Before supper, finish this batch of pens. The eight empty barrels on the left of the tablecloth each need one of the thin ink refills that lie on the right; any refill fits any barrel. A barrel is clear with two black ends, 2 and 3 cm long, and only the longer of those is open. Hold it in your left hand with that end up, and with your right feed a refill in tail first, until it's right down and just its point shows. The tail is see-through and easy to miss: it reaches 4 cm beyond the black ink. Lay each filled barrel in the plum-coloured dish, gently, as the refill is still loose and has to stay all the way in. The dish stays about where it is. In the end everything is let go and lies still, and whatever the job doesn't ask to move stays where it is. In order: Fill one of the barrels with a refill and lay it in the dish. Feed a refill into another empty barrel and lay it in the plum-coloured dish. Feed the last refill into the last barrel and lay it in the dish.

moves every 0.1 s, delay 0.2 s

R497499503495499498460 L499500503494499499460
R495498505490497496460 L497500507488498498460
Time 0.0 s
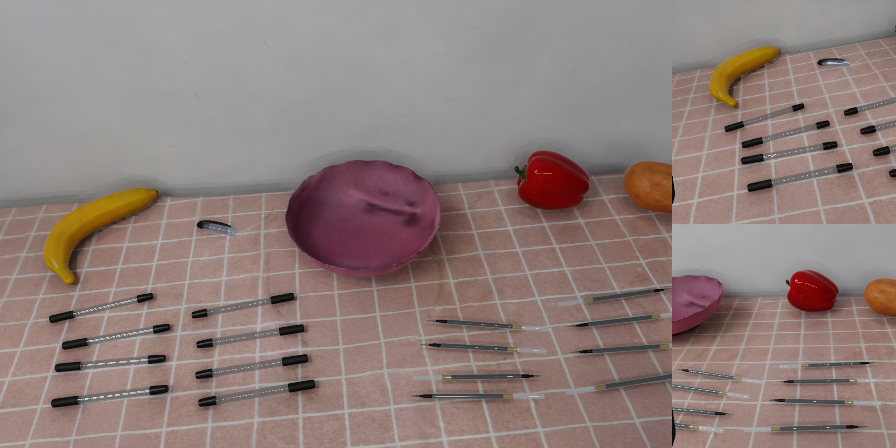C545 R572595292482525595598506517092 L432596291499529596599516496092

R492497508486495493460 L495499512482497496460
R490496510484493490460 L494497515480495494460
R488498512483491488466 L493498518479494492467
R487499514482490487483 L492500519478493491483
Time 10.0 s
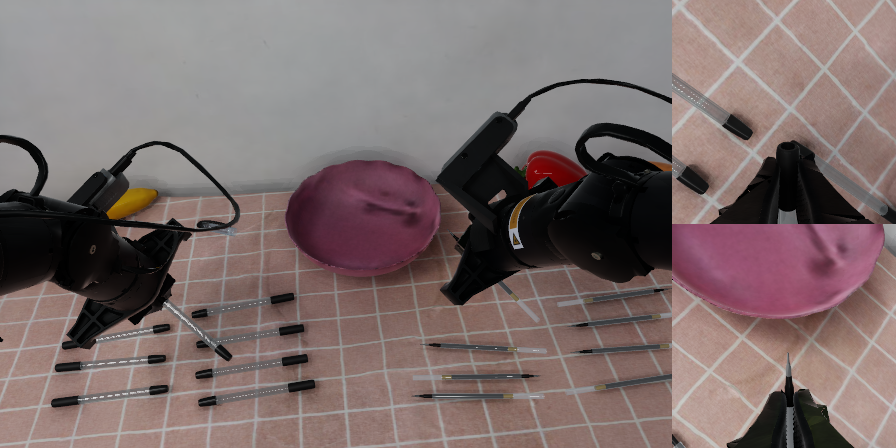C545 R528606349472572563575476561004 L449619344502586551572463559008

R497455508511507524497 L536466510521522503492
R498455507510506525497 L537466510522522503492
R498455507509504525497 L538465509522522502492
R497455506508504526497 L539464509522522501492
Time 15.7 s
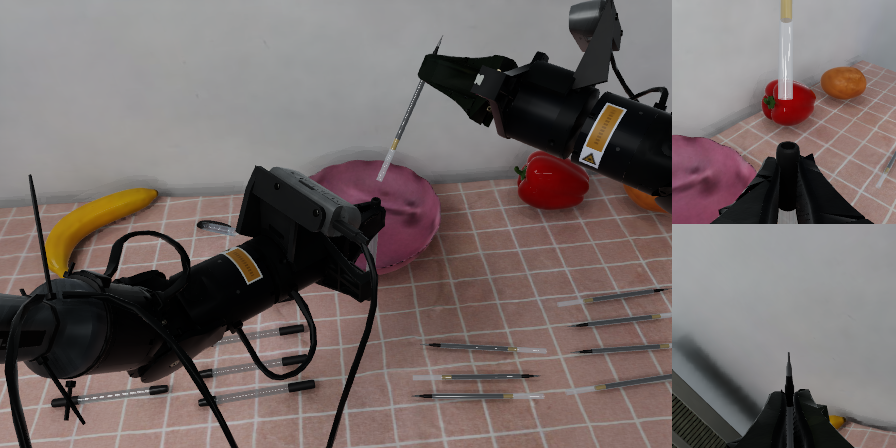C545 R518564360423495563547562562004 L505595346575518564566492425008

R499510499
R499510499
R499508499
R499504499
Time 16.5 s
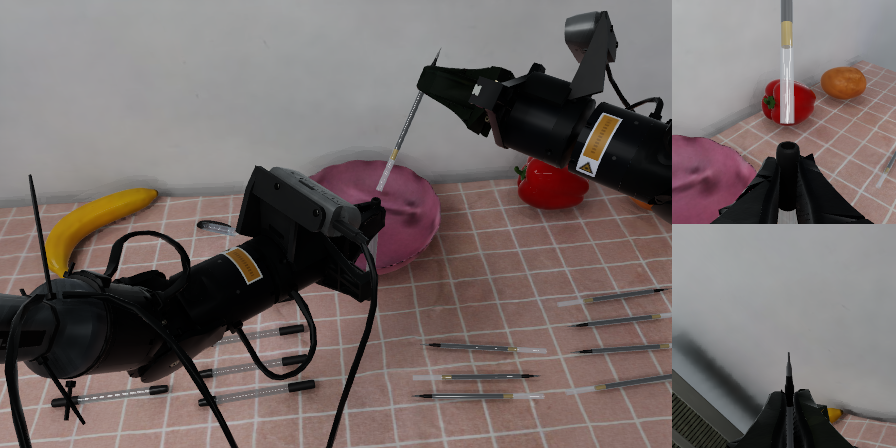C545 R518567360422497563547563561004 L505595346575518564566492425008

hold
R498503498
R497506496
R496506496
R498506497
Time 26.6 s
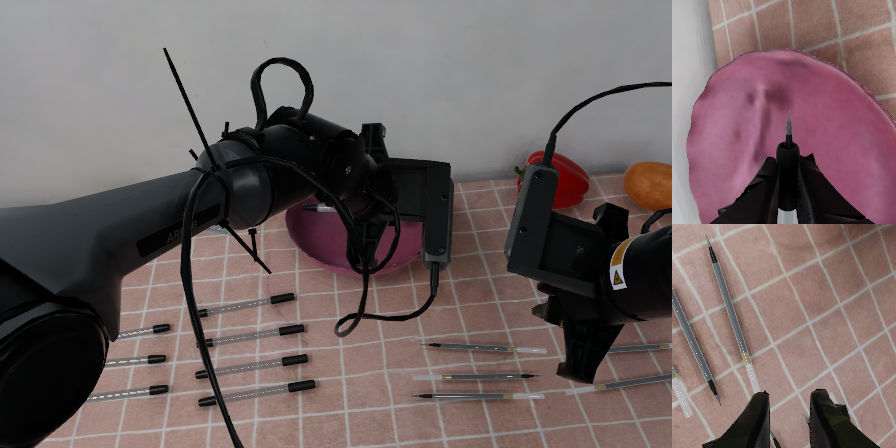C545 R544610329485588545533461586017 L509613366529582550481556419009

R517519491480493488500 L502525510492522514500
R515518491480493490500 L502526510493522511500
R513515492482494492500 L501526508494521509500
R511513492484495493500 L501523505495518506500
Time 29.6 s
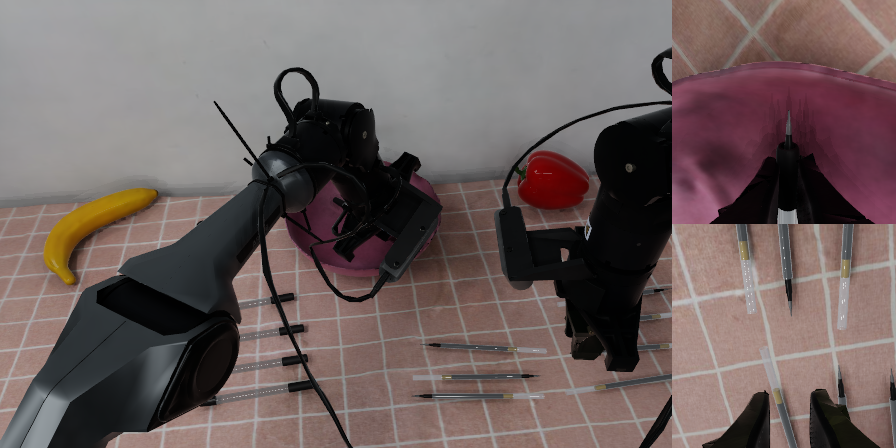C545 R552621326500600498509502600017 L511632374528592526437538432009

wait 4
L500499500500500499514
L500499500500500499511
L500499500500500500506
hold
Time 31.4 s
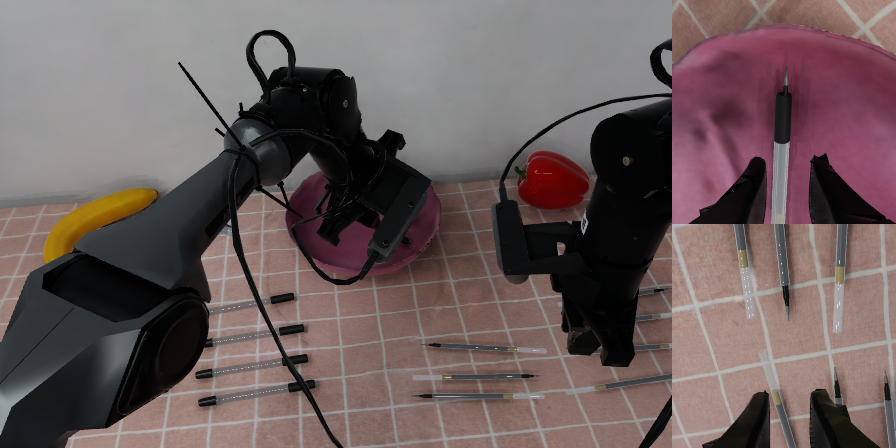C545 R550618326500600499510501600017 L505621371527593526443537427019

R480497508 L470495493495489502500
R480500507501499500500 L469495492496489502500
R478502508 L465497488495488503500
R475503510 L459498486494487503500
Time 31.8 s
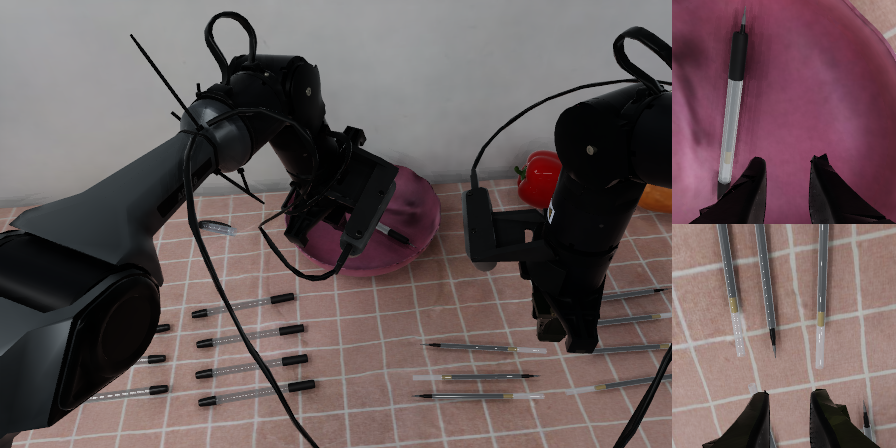C545 R543617329499600501509499600017 L494618368522595523452531418019

R480503507 L467498492496490502500
R480504507500499500500 L466500492496489502500
R479505508 L463501489496488502500
R475506510 L459501486495486503500
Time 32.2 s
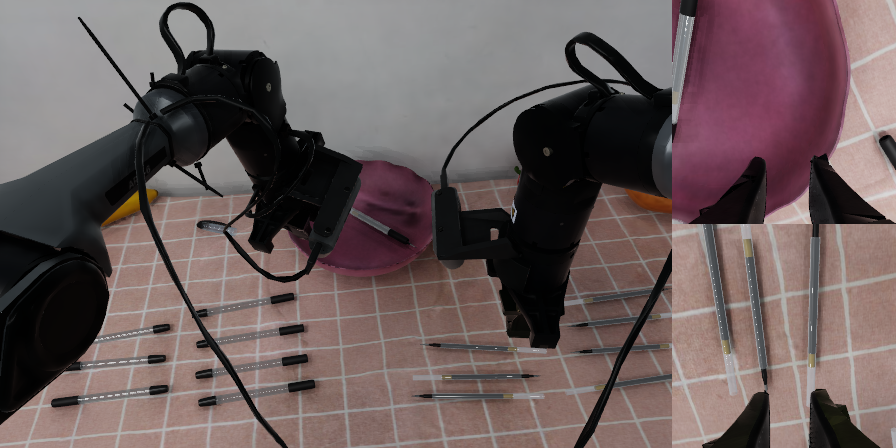C545 R537619331499600500508500600017 L483617364517597520462525411019

R480504507 L468501491497490502500
R481506506500500499500 L467501491497489502500
R480508507499501499500 L464502489496488502500
R477510508 L458503487495486502500
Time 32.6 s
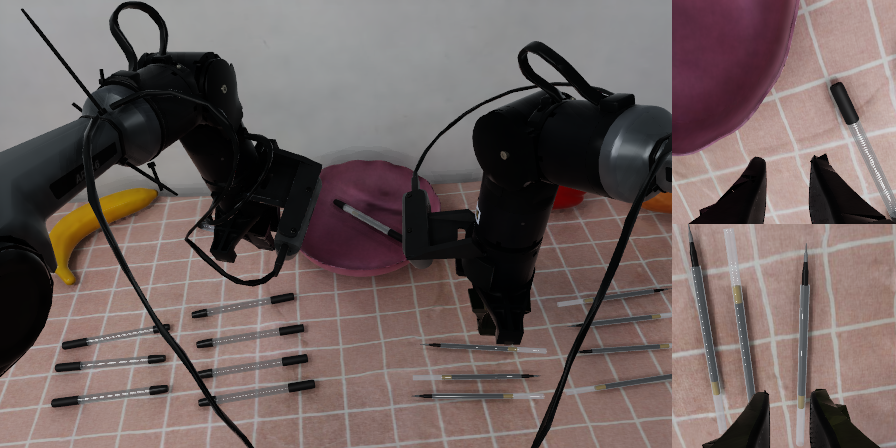C545 R530621334499600500507500600017 L472616360513598517473520406019

R482508506 L467502491497489502500
R487506504500501499500 L466503489497489502500
R491505503 L464504487496488502500
R492505503500502499500 L459505486495486502500
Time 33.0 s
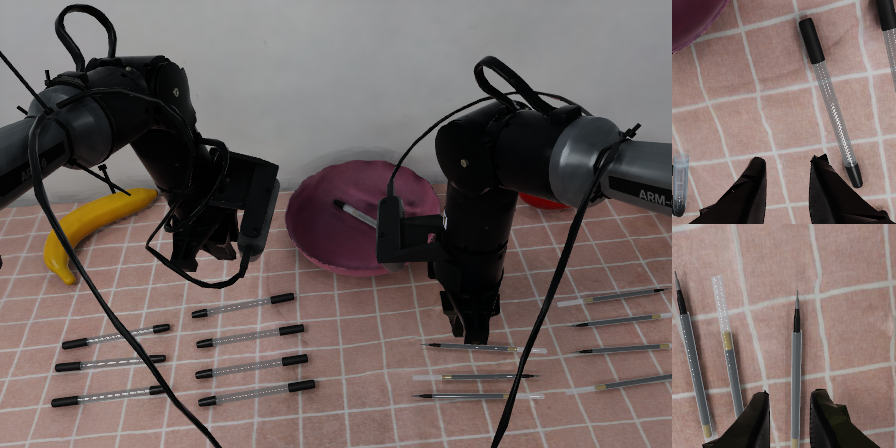C545 R525625336500600498508502600017 L460616356509599514485515402019

R494503502 L468504490497489502500
R496501502 L467505489497488502500
R497499502 L464506487496486502500
R497498502 L460507486496485502500
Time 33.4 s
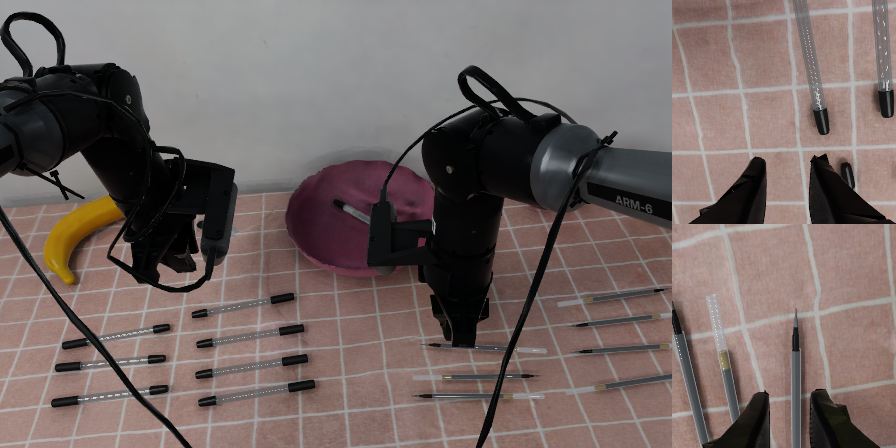C545 R524627336501600497510503599017 L449617353506599511498511401019

R497498502 L456508485496484502500
R497498501 L456509485496483502500
R498499501 L458510485496484502500
L460511486495485502500
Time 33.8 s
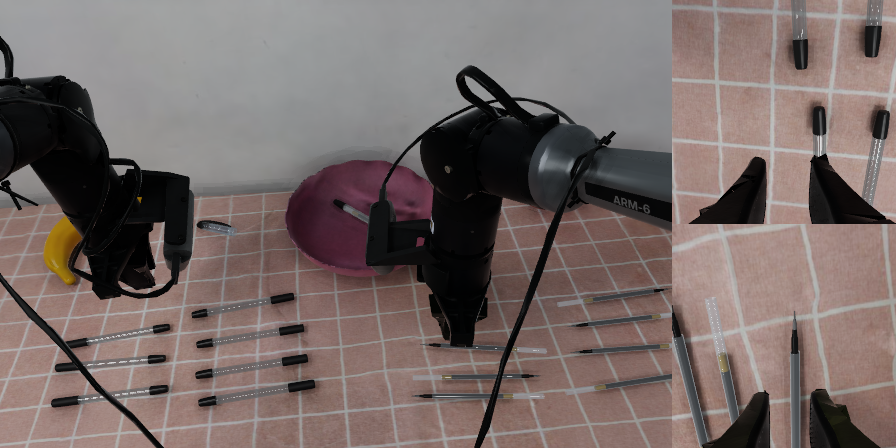C545 R523627336501600497510503599017 L436618348504600508516507402019

L464512487495486502500
L469512488496488501500
L475512488496490501500
L480512490496492501500
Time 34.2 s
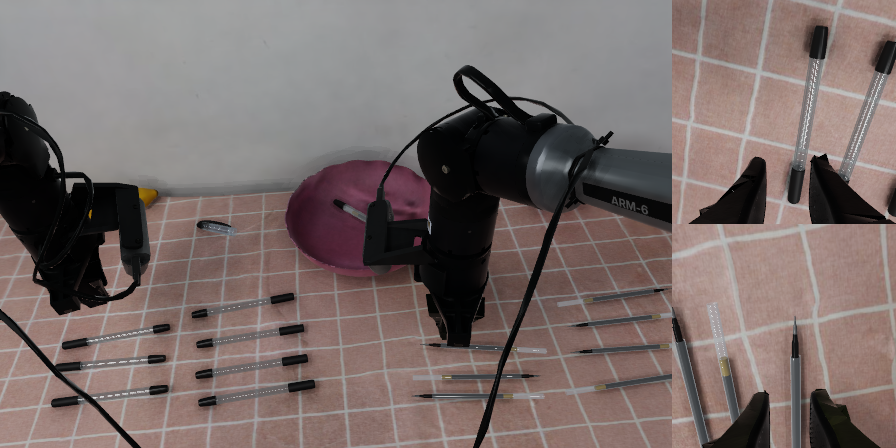C545 R523626336501600497510502599017 L424620344501600504532504405019

L485513492496494501500
L488514493496496501500
L490516493496497501500
L491517494495497500500
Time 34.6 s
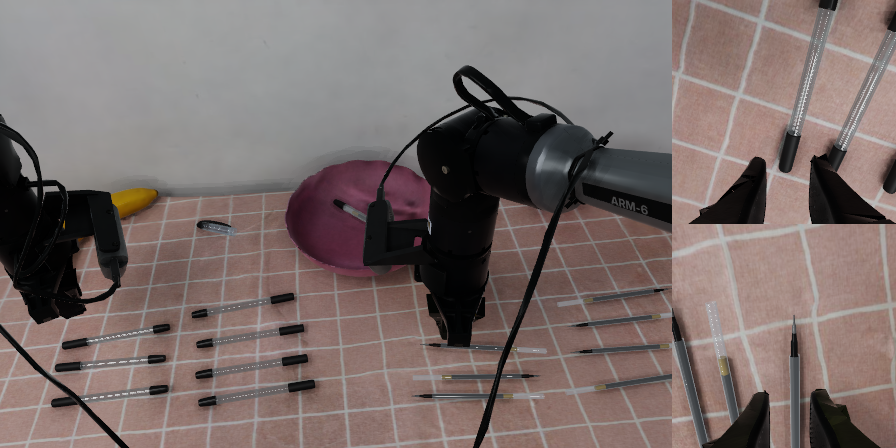C545 R523626336501600498510502599017 L419622343501600503538502408019

L492516494495497500500
L492515494496497500500
L492513496497497500500
L494511497497474500500
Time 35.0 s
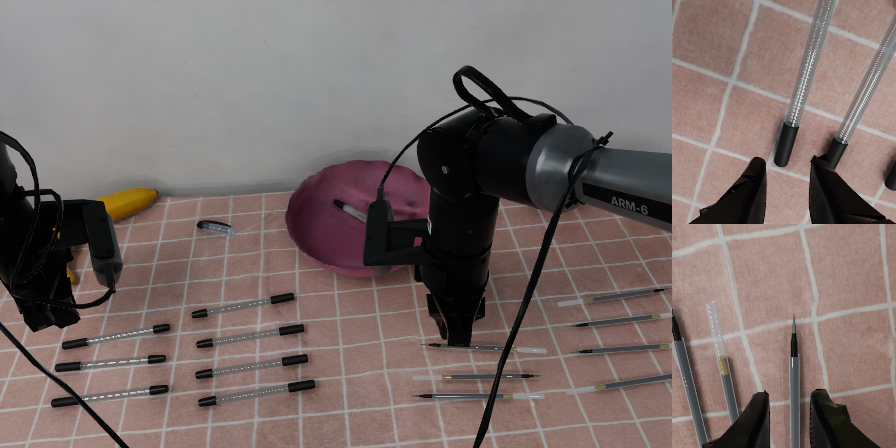C545 R523626336501600498510502599017 L417624342501600500541500409019

L497510496497452500500
L498509497498435500500
L499508497498430500500
L499508497498428500500
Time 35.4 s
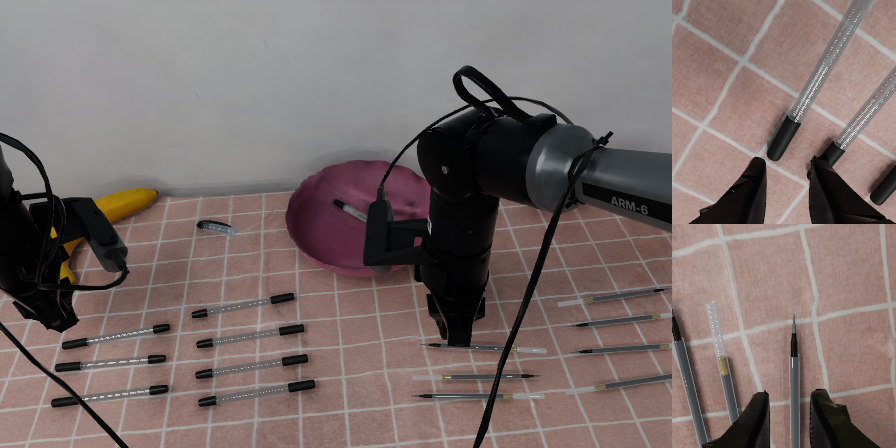C545 R523626336501600498510502599017 L416625341501600500574499433019

L499508496498428500500
L499508496498428500500
L499508496498428500500
L499508497498428500500
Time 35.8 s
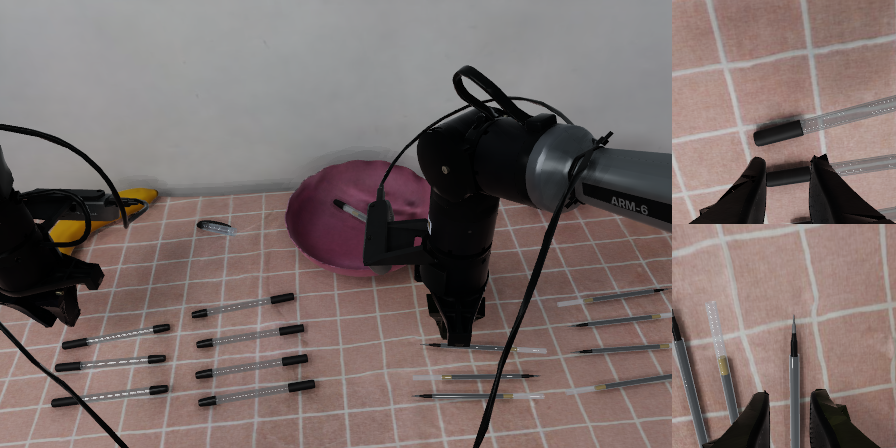C545 R523626336501600498510502599017 L416626341501600500600499509019

L499507497498429500500
L499508497498429500500
L499508497498429500500
L499507498498428500500
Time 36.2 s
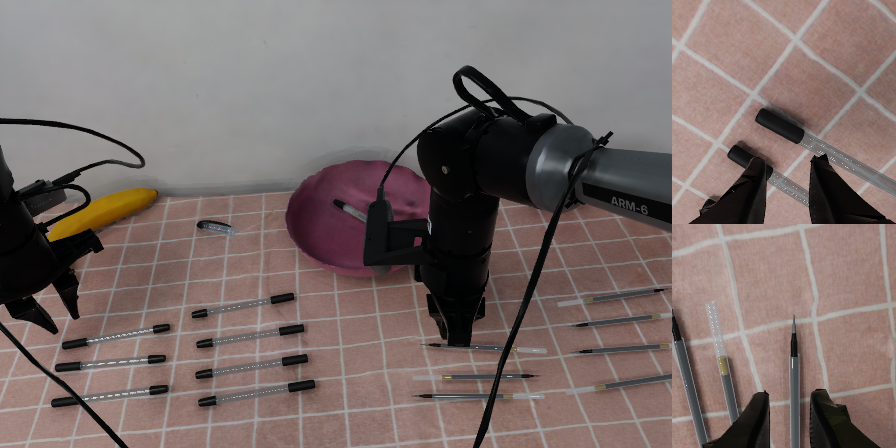C545 R523626336501600498510502599017 L417626341501600501561499579019

L499507498498428500500
L499507498498452500500
L499507498498475500500
L499507499498493501500
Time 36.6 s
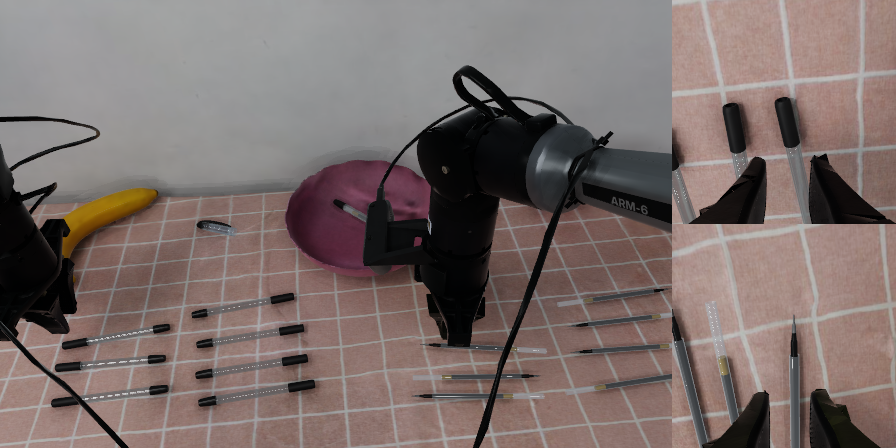C545 R523626336501600498510502599017 L417626341500600500489500599019

L500507499
L500507499
L499506499
L499505499
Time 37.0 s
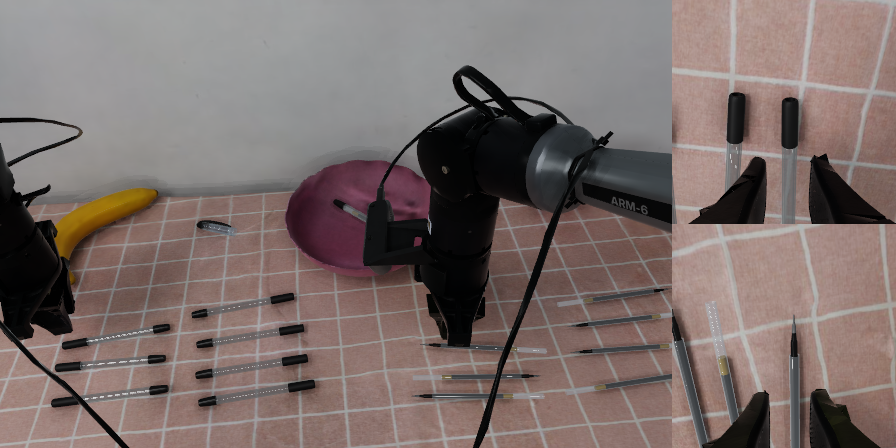C545 R523626336501600498510502599017 L417626341500600500483500598019

L500503500
hold
hold
hold
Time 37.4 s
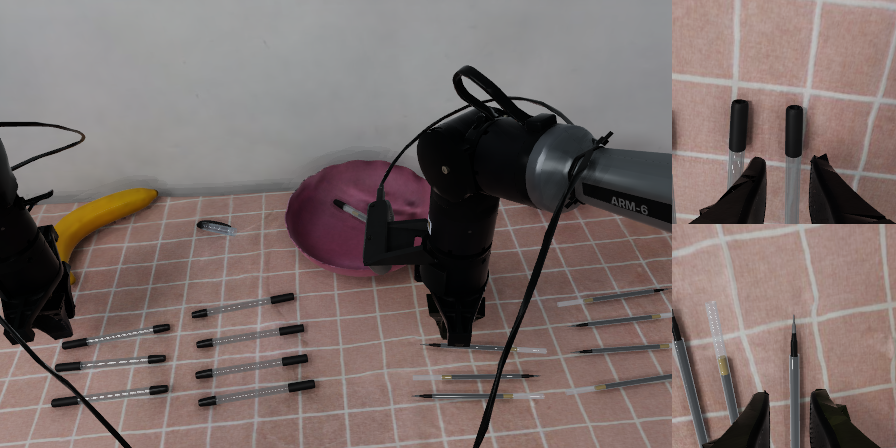C545 R523626336501600498510502599017 L417628341500600498483502598019

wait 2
R500508501 L500508501
R501515502 L500515502
R501519503499499500500 L501519502
R502518502 L501518500500501499500
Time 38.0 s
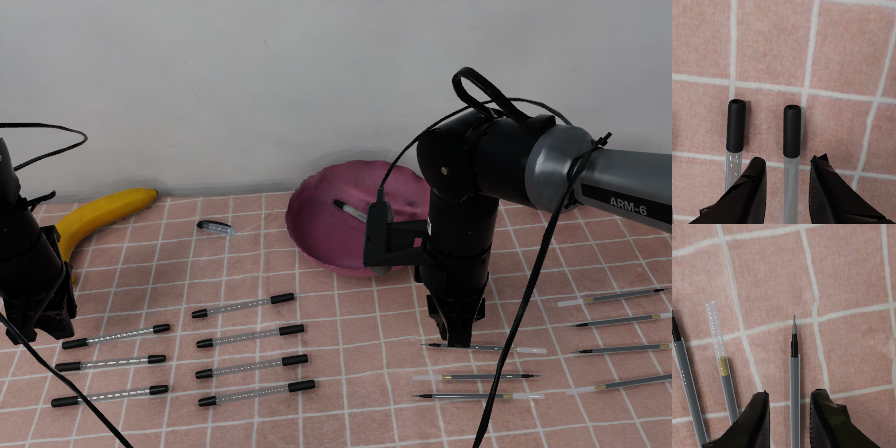C545 R523629336501600497510503599017 L417630342499600499483501599019

R502516501 L501516497
R502513500 L501514496
R502512500 L501513496
R502511500 L501512496
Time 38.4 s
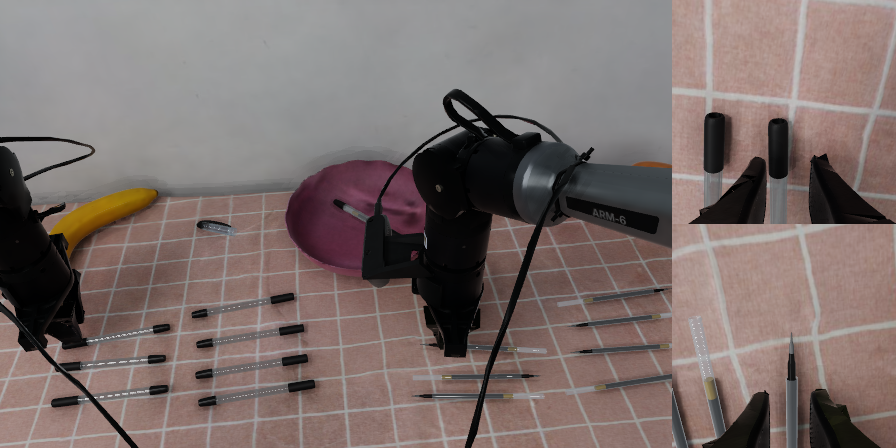C545 R522633337501600497509503600017 L417634343499600500483500599019

R502510500 L501511496
R502510500 L501511495
R502510499 L502511495
R503508499 L502508495
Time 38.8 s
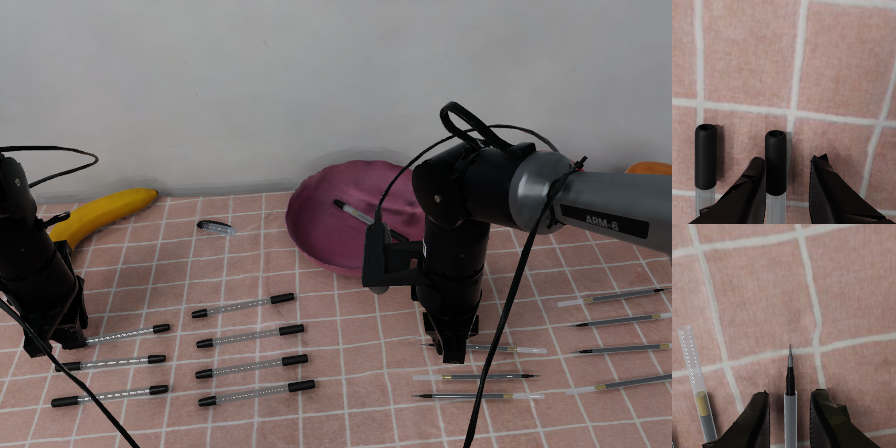C545 R522636337501600497509503600017 L417636343499600500483500599019

R503505499 L502506495
R502503499 L502504495
R502502500 L502504495
R502502500 L502504495
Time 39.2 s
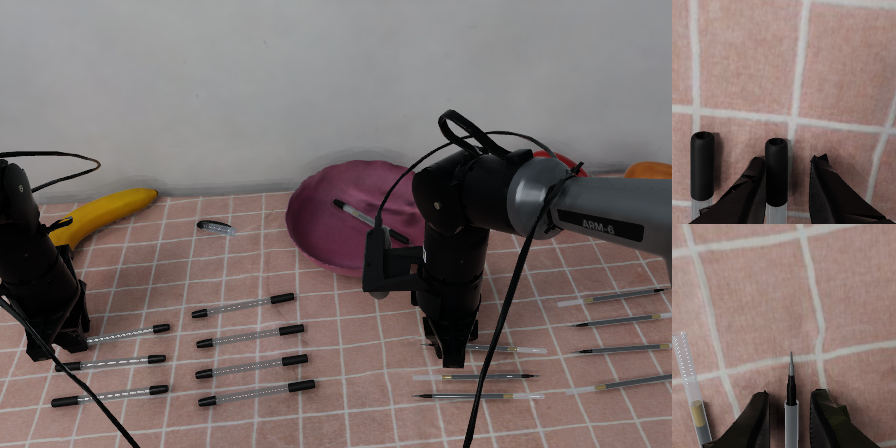C545 R522637337501600497509503600017 L416637343499600500483500599019

R502503500 L501503496
R502502500 L501502497
R502502500 L501502497
R502502500 L501502497
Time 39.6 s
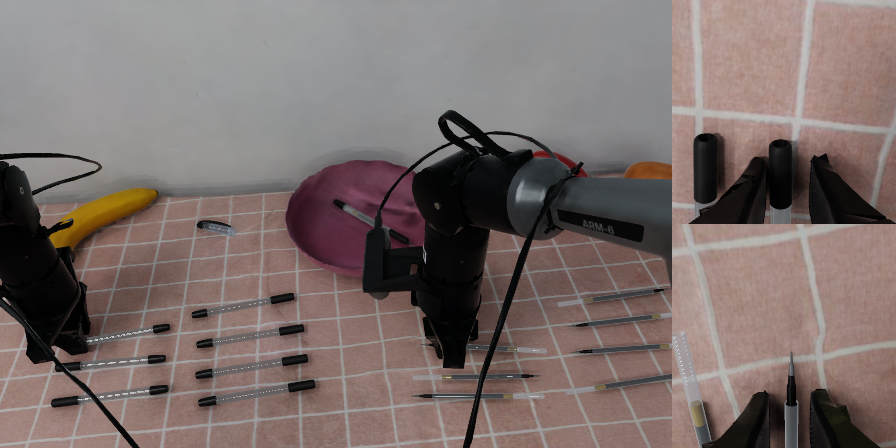C545 R523637337501600497509503600017 L417638342499600500484500599019

R502502500 L501502497
R502501500 L501501498
R502501500 L501502498
R502501499 L501501498
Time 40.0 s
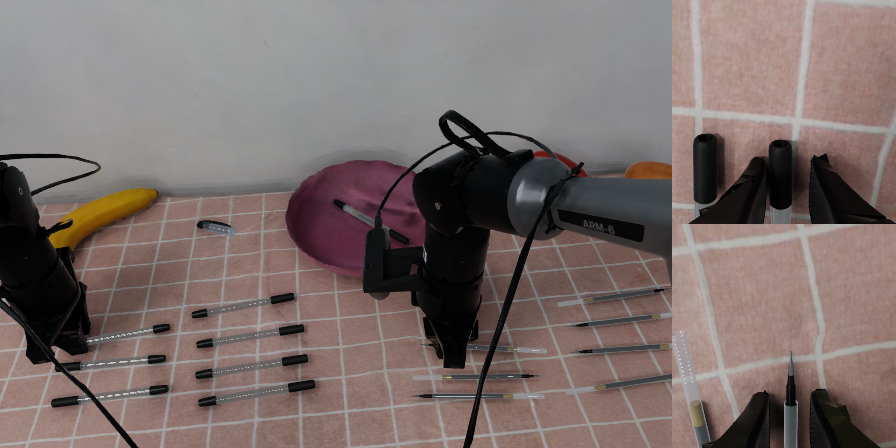C545 R523637337501600497509503600017 L417638342499600500484500599019

R501501499 L501501499
hold
hold
hold
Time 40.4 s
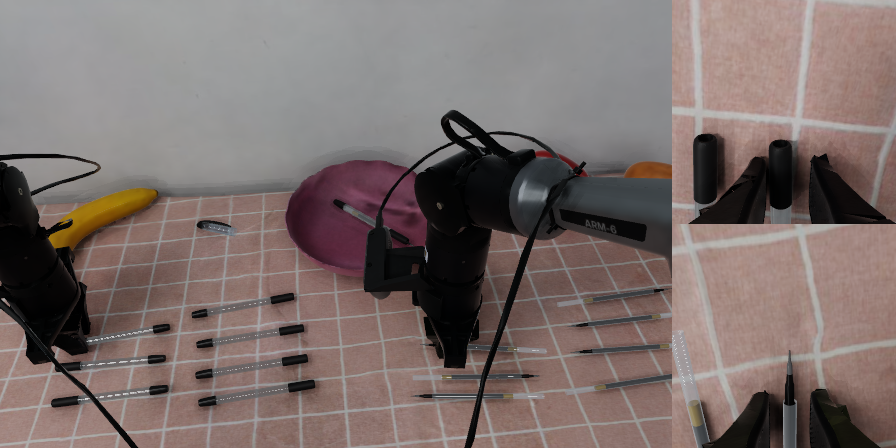C545 R523637337501600497509503600017 L417638342499600500484500599019

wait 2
R501501499500500500483 L501501499499500500480
R501501499500500500483 L501501499499500500480
L500502498499500500492
L500502498499500500492
L500501498499500500492
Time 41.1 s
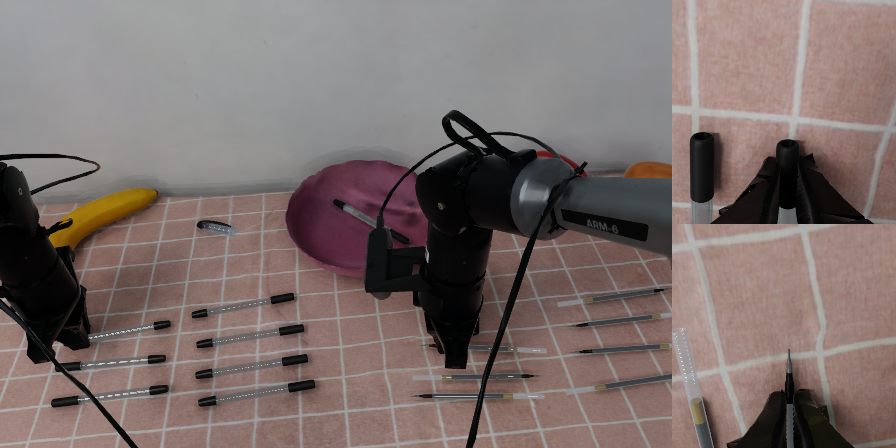C545 R523637337501600497509503600004 L417638343500600501484499599008

L500501498
R500494500 L500494498
R500487500 L500487498
R500479502506504501497 L507478499504505502492
R500472504511508503497 L512469502509510504492
R498468507517512505497 L518465507515516506492
R494467510521514507497 L520464511518519507492
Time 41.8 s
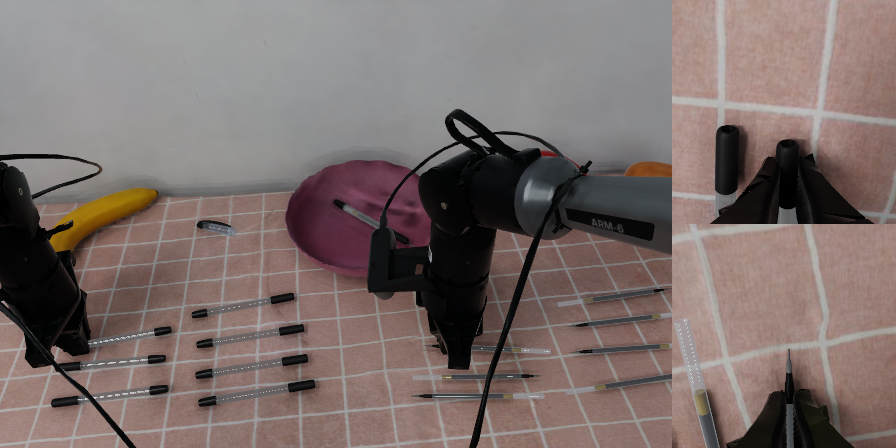C545 R525635336501600499513501599004 L420636339500600498487502599008

R492467511522514510497 L521468513519521507492
R490466511521514511497 L522470513519522507492
R490465512520514513497 L521472513519522507492
R491464513520513514497 L522473513519522507492
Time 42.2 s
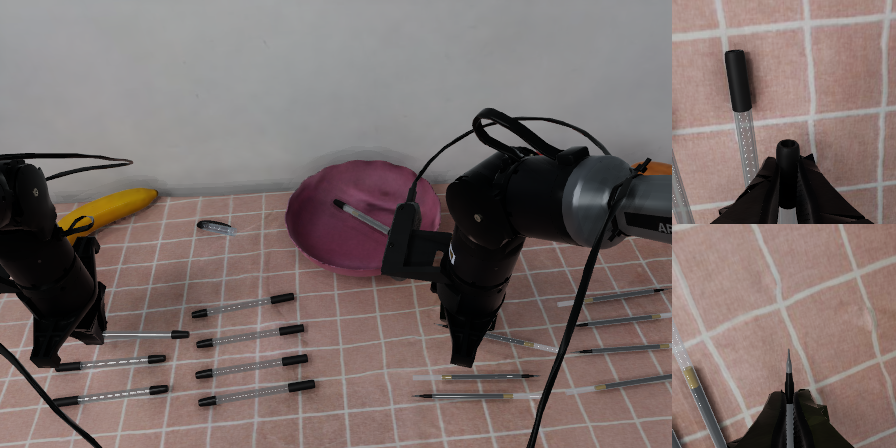C545 R526628338497598519531483594004 L428629339496599513509488599008

R491463513519513516497 L522473513519522507492
R490461513519512518497 L522473514519522507492
R490460513518511519497 L523472514520523506492
R491459513518511520497 L524472514520523506492
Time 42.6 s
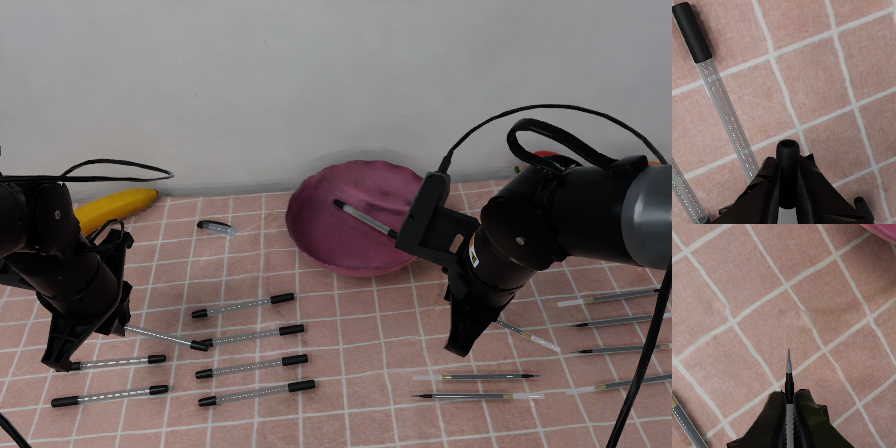C545 R526619340487591540551472581004 L436624339495595530536474589008

R492458514516510521497 L526472513520523506492
R493457514516510522497 L527471513520522506492
R493457515515510522497 L528471513520522505492
R493456514514509523497 L529470513520523505492
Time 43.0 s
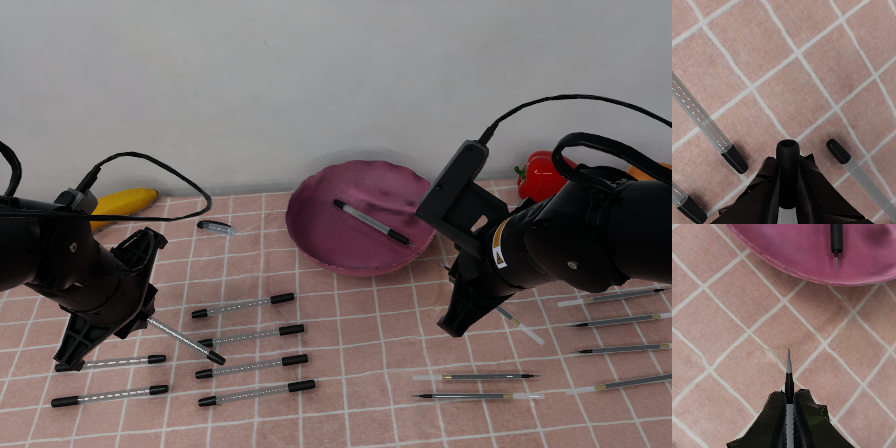C545 R526611344476580555567472569004 L444620339499590544558465573008

R493455514513508524497 L530470513520523505492
R494455513512507525497 L531469513520523504492
R493454513512506526497 L533469512521522504492
R493454513511505526497 L534468512521522504492
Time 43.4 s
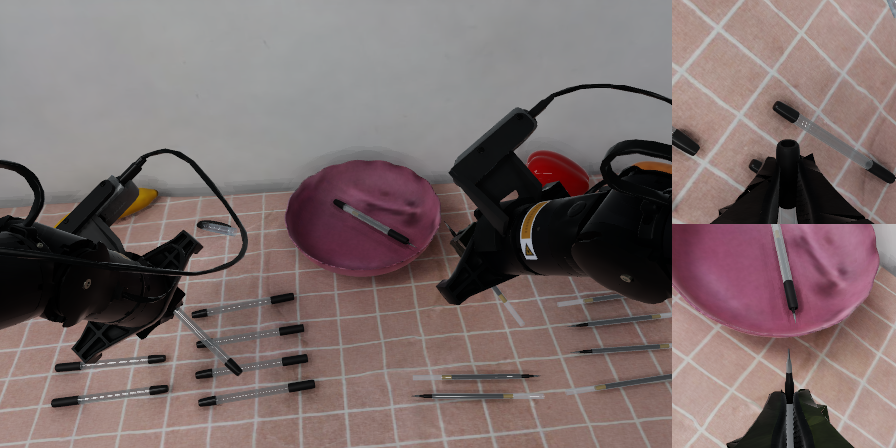C545 R526603347467568565578482559004 L452617339506584555574460554008

R493453513510505527497 L535468511521522503492
R493453512508504528497 L536468511521522502492
R493453511508501527497 L537467510521522502492
R493453510507500527497 L538467510522522502492
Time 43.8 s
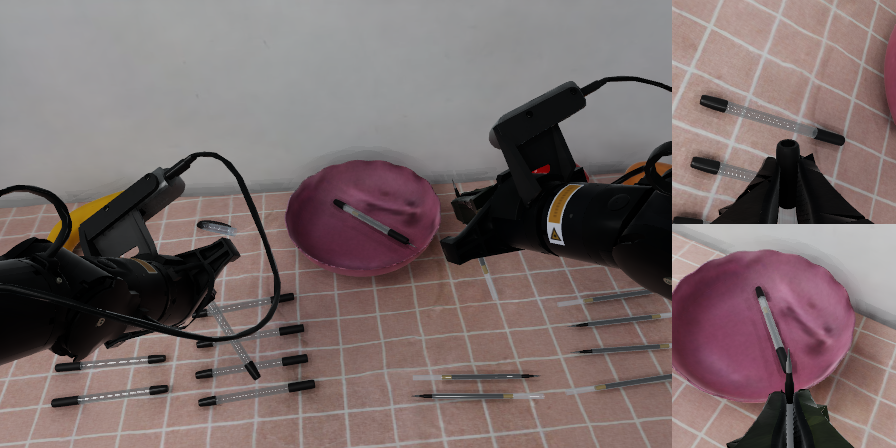C545 R526594351457552573586500551004 L462613340516575564586457528008

R492454509507498527497 L538466509522522502492
R492454508506498527497 L538466509522522502492
R492455508505496527497 L538466508522521501492
R492456508504495526497 L539468508523521501492
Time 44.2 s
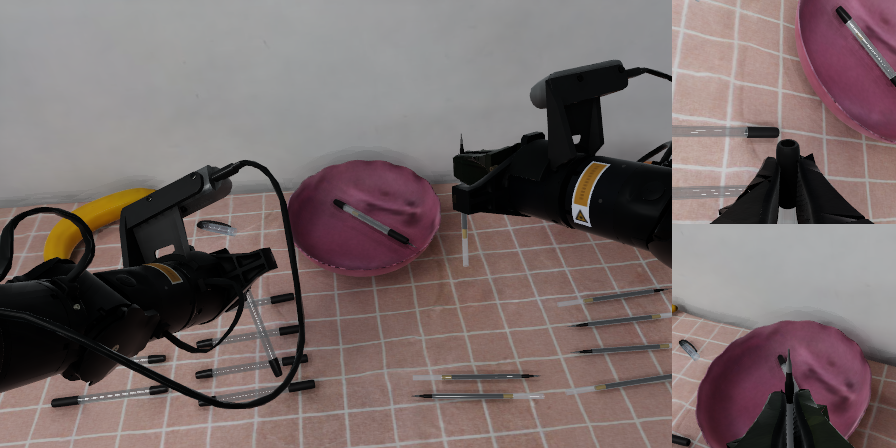C545 R526584355446535577584523549004 L473609341530564570591458500008

R492456509503493526497 L539470507523521501492
R491455510503491526497 L538472506522521501492
R489453510503489525497 L537473506522521501492
R488453510503487524497 L538473505523521501492
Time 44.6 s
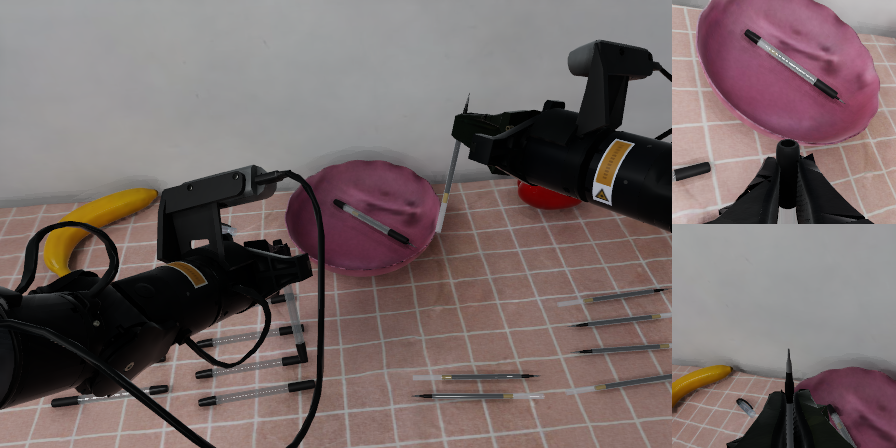C545 R526576359436518574572547551004 L483604342544551573589463472008

R485458508503487521497 L537473505524520500492
R483464505503487517497 L534472506523518499492
R486472502503490511497 L526473506518513498492
R487482497504494505497 L523473506518512498492
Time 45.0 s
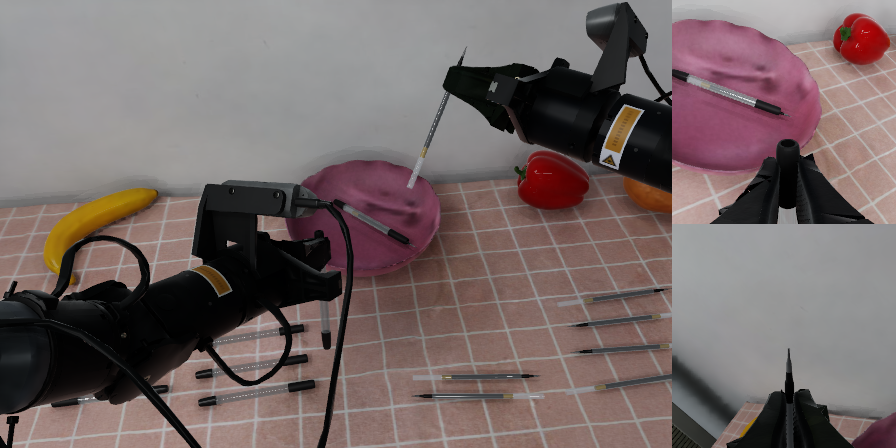C545 R523567363425502567553563557004 L493602343558540571581474448008

R488489493504497502497 L521473507518512497492
R488493492504498501497 L520474507517511497492
R489493492504498501497 L516474507515509497492
R490492493504498502497 L513475507514507497492
